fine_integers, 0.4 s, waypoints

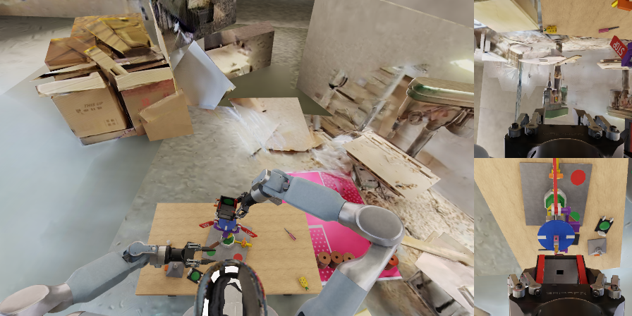R 489 -13 725, 10 51 -85, -98 22 1, 76. L 305 71 681, 3 -99 -15, 100 4 -3, 42. Camera -59 1 1676, 68 -3 -74, -1 -100 2
48923,-1281,72460,-16727,20963,4846,7579,30487,7128,68094,12777,13664,-11309,4205

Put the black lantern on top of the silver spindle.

49523,-1289,71460,-16732,21010,4730,5740,30441,7076,68080,12795,13736,-11300,4238
